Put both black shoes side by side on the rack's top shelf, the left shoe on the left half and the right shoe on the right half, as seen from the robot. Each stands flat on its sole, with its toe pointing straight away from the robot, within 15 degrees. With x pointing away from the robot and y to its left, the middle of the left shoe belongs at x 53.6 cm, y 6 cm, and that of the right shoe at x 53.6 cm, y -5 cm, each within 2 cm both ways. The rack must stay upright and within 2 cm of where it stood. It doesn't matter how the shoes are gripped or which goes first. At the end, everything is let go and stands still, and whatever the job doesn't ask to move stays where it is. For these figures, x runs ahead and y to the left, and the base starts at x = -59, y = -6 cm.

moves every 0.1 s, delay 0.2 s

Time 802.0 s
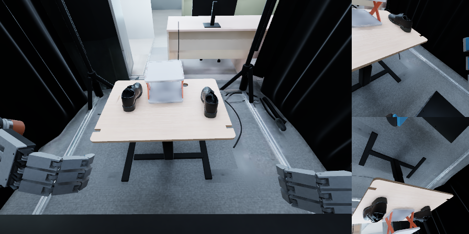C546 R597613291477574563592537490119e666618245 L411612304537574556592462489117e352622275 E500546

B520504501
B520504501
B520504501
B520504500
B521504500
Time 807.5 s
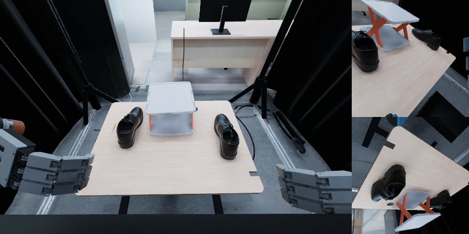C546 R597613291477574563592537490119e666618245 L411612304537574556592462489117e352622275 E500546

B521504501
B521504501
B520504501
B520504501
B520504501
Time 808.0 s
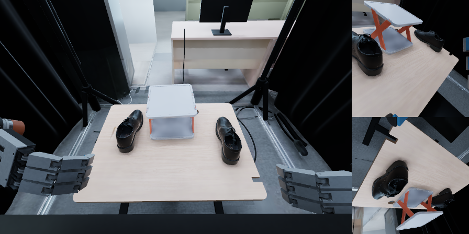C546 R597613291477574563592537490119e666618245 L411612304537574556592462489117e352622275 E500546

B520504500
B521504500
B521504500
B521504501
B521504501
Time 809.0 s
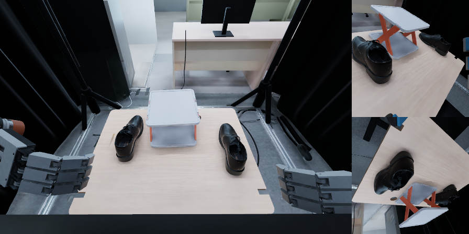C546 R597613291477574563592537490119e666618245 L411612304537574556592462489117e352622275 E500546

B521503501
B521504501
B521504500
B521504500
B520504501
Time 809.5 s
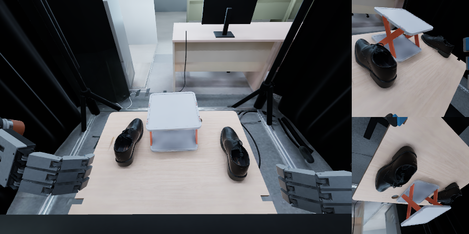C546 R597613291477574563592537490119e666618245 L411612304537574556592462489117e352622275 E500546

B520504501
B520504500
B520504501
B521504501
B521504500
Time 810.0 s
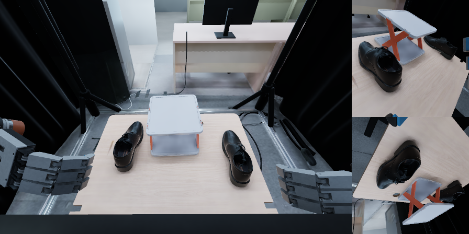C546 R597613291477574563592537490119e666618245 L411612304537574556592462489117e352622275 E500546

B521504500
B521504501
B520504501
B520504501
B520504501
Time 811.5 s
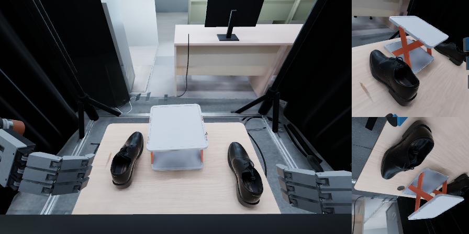C546 R597613291477574563592537490119e666618245 L411612304537574556592462489117e352622275 E500546

B521504501
B521504501
B521504501
B520504500
B520504500
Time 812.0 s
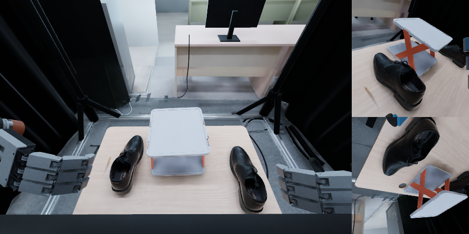C546 R597613291477574563592537490119e666618245 L411612304537574556592462489117e352622275 E500546

B520504500
B520504501
B521504501
B521503501
B521503501
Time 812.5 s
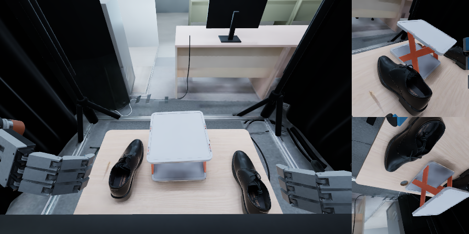C546 R597613291477574563592537490119e666618244 L411612304537574556592462489117e352622275 E500546

B516503500
B511502500
B506502500
hold
hold
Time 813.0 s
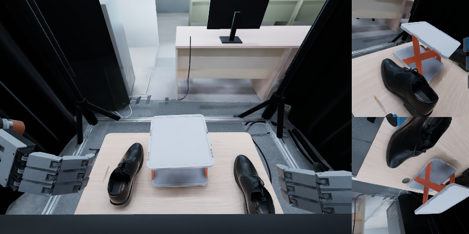C546 R597613291477574563592537490119e666618244 L411612304537574556592462489117e352622275 E500546

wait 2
R495500499 L506500501
R491500498 L513500501500499500500
R484506496500501500500 L524506502500497500494
R477513495499502500500 L534513502499496500494
R475524494 L537523501499496500500
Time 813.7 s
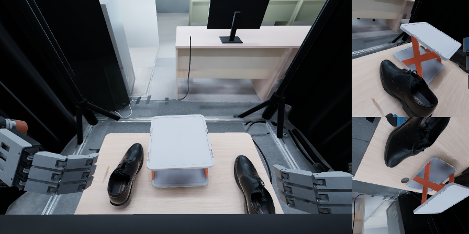C546 R591615290478574563592537489119e663620242 L420615305535574557592463492113e357626273 E500546

R475533493499501500500 L538532502499495500500
R479535493 L531535500498496500500
R484535495498501500500 L523535499498497500500
R492526497 L512525499
R498516498 L503516499
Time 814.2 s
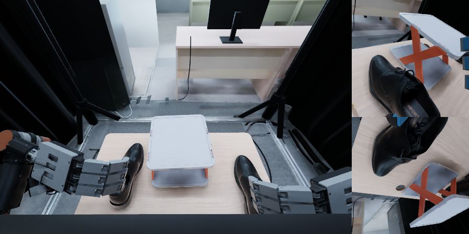C546 R581631288479575563592537486119e658625236 L435631306531575558593463499111e366632267 E500546

R499508499 L501508500
hold
hold
hold
R500503502 L501503501
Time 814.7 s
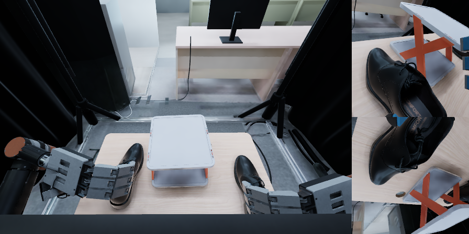C546 R580635287479576562592537486119e656627233 L436635306531576558593463500111e368634263 E500546

R500506504 L502506503
R500512508 L503512507500499500500
R500517511 L504518511
R500521513 L503522512
R500524515 L502523514500499500500
R500524515 L502523514
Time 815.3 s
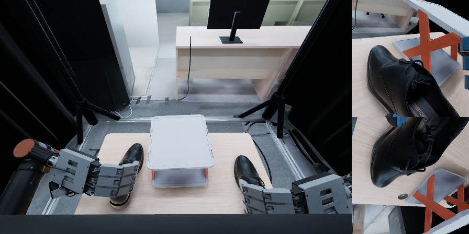C546 R580643292479576562592537486119e654628235 L438643311530575558593463501111e369635264 E500546

R500523514 L502522514
R500518511 L502518511
R500513509 L501514509
R499507505499500501482 L502507505499500501482
R497503500499500501482 L503502501500500501482
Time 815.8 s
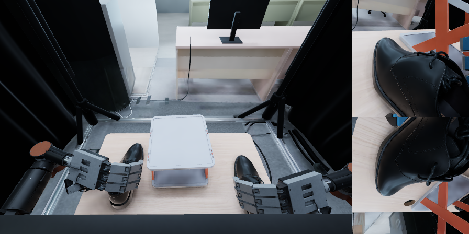C546 R580654299479576562592537486108e652630239 L439655318529576558593463502102e371634266 E500546

R495501498500500500485 L504501499501500500487
R494500497500500500484 L505500497500500500487
R495500496500500500483 L505500497500500500485
R495500496500500500483 L504500498500500499486
R497500498500500500460 L503500499500500500460
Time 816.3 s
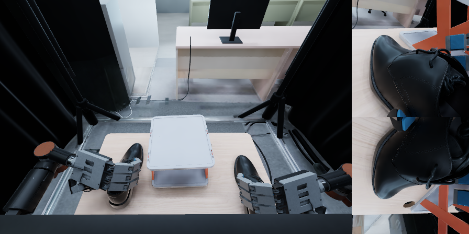C546 R578655298479576562592537485073e650630240 L441655317529576559593463501073e372634266 E500546

R498500499500500500461 L501500499500500500461
R499499500500500500460 L500500499500500500460
R500499500500499500466 L500500500499500500467
R500496500500500500473 L500496500500500500474
R500492500500500500476 L500492500500500500477
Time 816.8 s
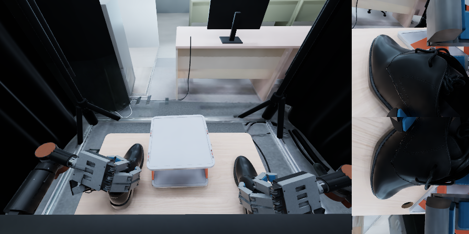C546 R577655298479576561592537486030e650630239 L442655316529576558593463502030e373634266 E500546

R500486500500499500476 L500486501500500500477
R500481501500500500476 L500481501500500500477
R500480500 L500479501
R500480500 L500479501
R500485501 L500485501
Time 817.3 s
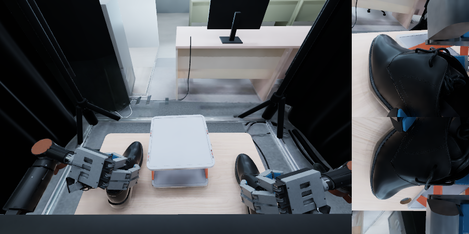C546 R577647297479577561592537485030e652629240 L442647316529576557593463502029e373634267 E500546

R500490501 L500490501
R500495500 L500495501
hold
hold
hold
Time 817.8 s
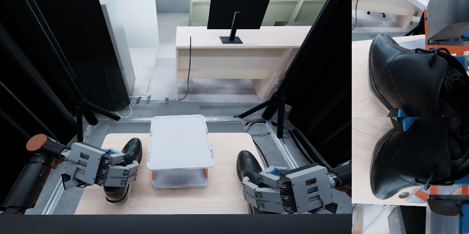C546 R577643298479576561592537485030e653629242 L442643316529576558593463502029e373633269 E500546

L500491500
L500483500
L500469501
L500457501501499500490
L507449504502498500490
L514444507502497501490
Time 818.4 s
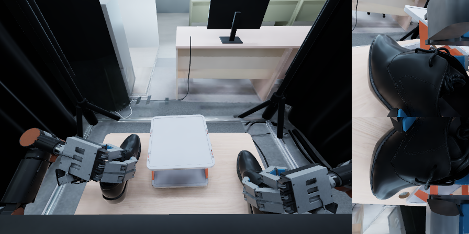C546 R577643298479576561592537486030e653629243 L442627316528577558593464503029e375629276 E500546

R495492505 L528447512502497500490
R491485509 L541452516502498500490
R481470517501498500490 L549466518501498501490
R472457524501497500490 L553478520
R468448529502496499490 L551490518501499500490
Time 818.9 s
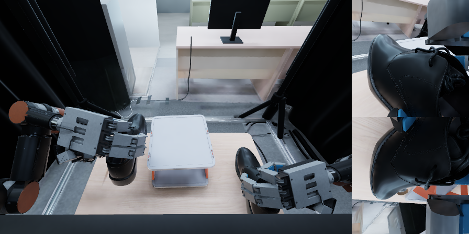C546 R572636302478577560592537486030e650627252 L459605323524576560593465508029e384620288 E500546

R466443531502495499490 L549498517
R470446527502495500490 L538503513
R474450522502495499490 L528505509
R485464514502496499490 L515507504
R494477506 L504509500
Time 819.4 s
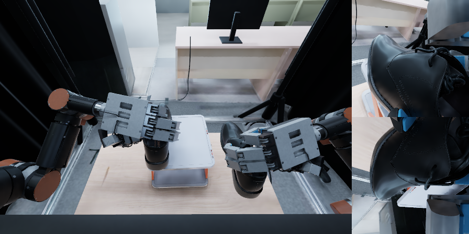C546 R556607316475577559593535494030e643618279 L483604332523576561593465508029e399614293 E500546

R497490502 L501510500
R499498501 L500510500
L500509500
L500508500
L500505500
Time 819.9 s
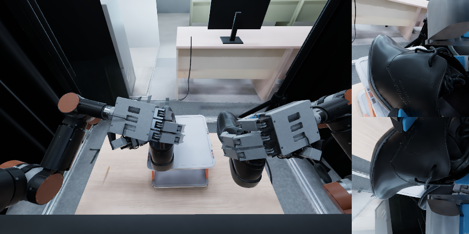C546 R554602318474576560593535496030e640612287 L484609332523576561593465508029e400615292 E500546

L500503499
hold
hold
Le494499502
Le494499502
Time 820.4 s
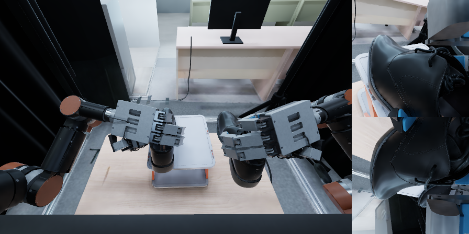C546 R554602318474576560593535496030e640612287 L484611332523576561593465508029e400616291 E500546

hold
hold
hold
hold
hold
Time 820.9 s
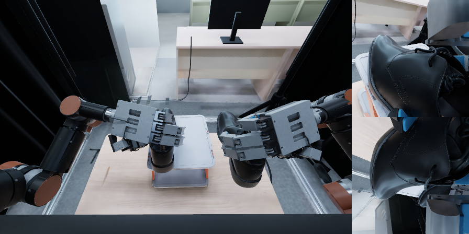C546 R554602318474576560593535496030e640612287 L484611332523576561593465508029e399616291 E500546

hold
hold
L500500501500500500540
L500500500500500500540
L499499500500500500540
L499500500500500500514
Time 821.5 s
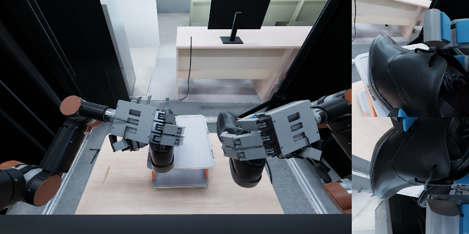C546 R554602318474576560593535496030e640612287 L484611332523576561593465508072e399616292 E500546

L499500500500500500521
L499499500500500500517
L499499500500500500511
L499499500500500500506
L500492500
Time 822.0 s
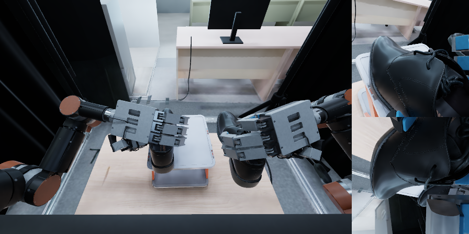C546 R554602318474576560593535496029e640612287 L483610332523576561593465508093e399615292 E500546

L500485500
L500478500
L500473500
L496473500500500500505
L491475500500500500505
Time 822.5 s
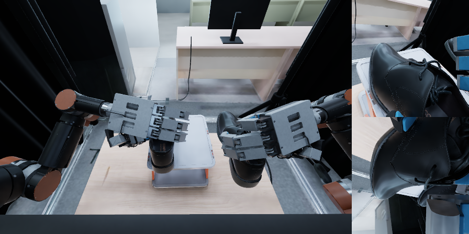C546 R554602318474576560593535496029e640612287 L483602332523576561593465508095e398612295 E500546

Re495502501 L478484498501500500507
Re494503501 L467492496501500500505
R495499502 L456497495500499500505
R491500505 L448499493
R477500511500499501490 L445501493
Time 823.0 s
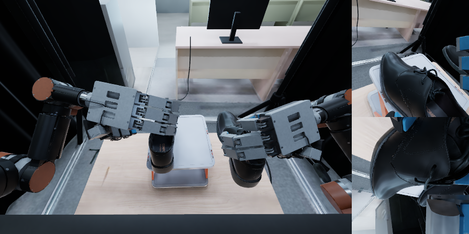C546 R553602319474576560593535496029e635611289 L466594329523576561593465508103e389610297 E500546

R464500517 L444501493
R456500520500499501490 L449501494
R452500522500499502490 L454501495
R456502518 L466500496
R461504515 L477500497
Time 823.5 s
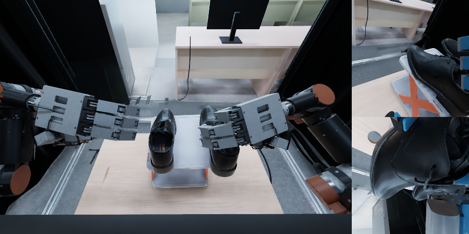C546 R534602329471575560592538497029e625609295 L440594326523576561593465508104e374613295 E500546

R475506509 L488500498
R488508503 L497500500
R495509501
R498510498
R499510498
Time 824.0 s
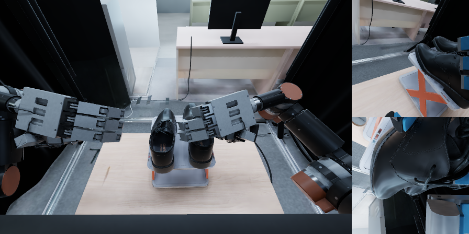C546 R522606334471575560592538497029e615606298 L434594325523576561593465509104e369613294 E500546

R500509498
R500507498
R499505498
R499503498
R499501498
